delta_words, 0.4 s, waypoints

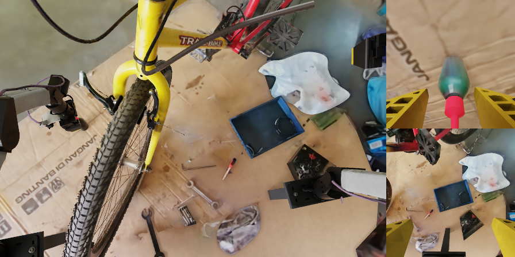R 451 404 328, -10 88 47, 98 0 20, 94. L -424 969 347, 2 100 -2, -40 3 92, 54. Camera 1061, 8 94 32, 100 -9 0

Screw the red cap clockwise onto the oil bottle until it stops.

R right 0 L up 11 away 6 ccw 1 tipleft 1 open 1
